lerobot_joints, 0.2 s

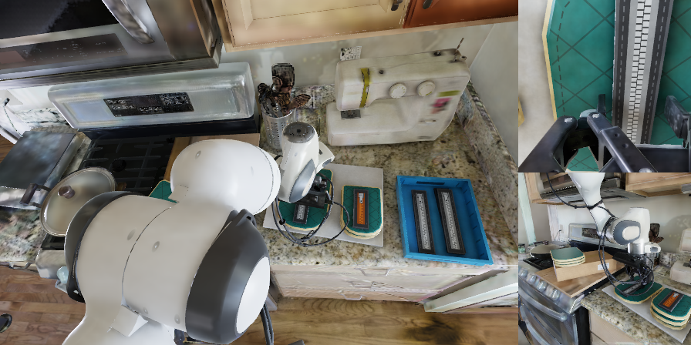R joints -15 28 -4 -119 6 153 -12, 575 -200 39, 9 -2 -100, 18 98 0, 60. Camera 142 -205 847, 53 16 -83, 7 -99 -15
{"j1.pos": -14.8, "j2.pos": 28.1, "j3.pos": -4.1, "j4.pos": -119.5, "j5.pos": 5.8, "j6.pos": 152.8, "j7.pos": -12.4, "grip.pos": 68}

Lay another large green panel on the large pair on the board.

{"j1.pos": -14.7, "j2.pos": 25.4, "j3.pos": -4.4, "j4.pos": -120.0, "j5.pos": 5.4, "j6.pos": 150.6, "j7.pos": -12.2, "grip.pos": 68}
